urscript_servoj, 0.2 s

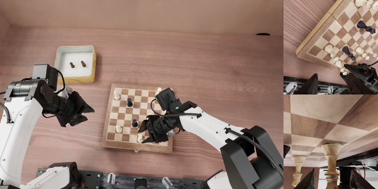R joints 34 92 46 -32 -44 106, 172 6 66, -26 65 -71, -93 -36 1, 36. L joints 6 71 59 -74 29 -36, 213 199 171, 13 -46 -88, 66 -62 43, 36. Camera 2 -6 809, 42 3 -90, 7 -100 0
servoj([0.6013, 1.6118, 0.7987, -0.5520, -0.7635, 1.8532]) # right
rq_move(161) # right
servoj([0.1107, 1.2309, 1.0326, -1.2985, 0.5006, -0.6331]) # left
rq_move(160) # left

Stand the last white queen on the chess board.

servoj([0.5834, 1.5734, 0.8402, -0.6524, -0.7658, 1.8306]) # right
rq_move(161) # left
